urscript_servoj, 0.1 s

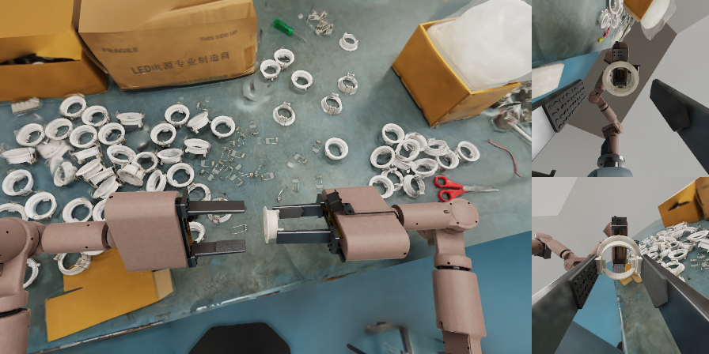R joints -64 86 103 -61 87 103 -59, 485 -97 185, 0 100 -1, 83 -1 -55, 49. L joints -118 -114 81 -73 -64 91 -44, 483 -21 184, 1 -100 0, 56 0 83, 82. Camera 399 -26 633, 36 -10 -93, -7 -99 8
servoj([-1.1217, 1.4985, 1.7945, -1.0691, 1.5142, 1.8010, -1.0360]) # right
rq_move(103) # right
servoj([-2.0670, -1.9914, 1.4089, -1.2790, -1.1174, 1.5889, -0.7635]) # left
rq_move(1) # left

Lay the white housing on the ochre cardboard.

rq_move(134) # right
servoj([-2.0681, -1.9950, 1.4839, -1.2410, -1.1388, 1.5146, -0.7607]) # left
rq_move(19) # left
